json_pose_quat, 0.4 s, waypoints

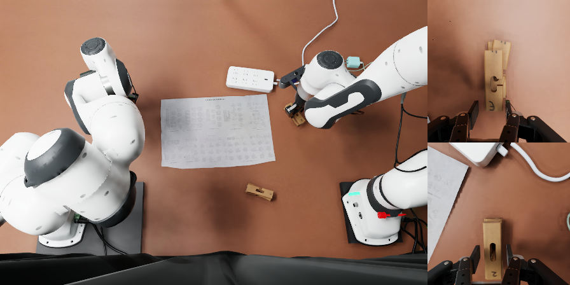R 326 -302 40, 0 1 -100, 52 -86 0, 44. L 361 351 44, 0 0 -100, 27 96 0, 44. Camera -165 29 1102, 33 -1 -94, -1 -100 1
{"right": {"position": [0.326, -0.302, 0.040], "rotation": [0.003, -0.963, -0.268, -0.002], "gripper": 0.044}, "left": {"position": [0.361, 0.351, 0.044], "rotation": [0.001, -0.134, -0.991, -0.002], "gripper": 0.044}}

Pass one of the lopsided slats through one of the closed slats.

{"right": {"gripper": 0.000}, "left": {"position": [0.360, 0.352, 0.044], "gripper": 0.002}}
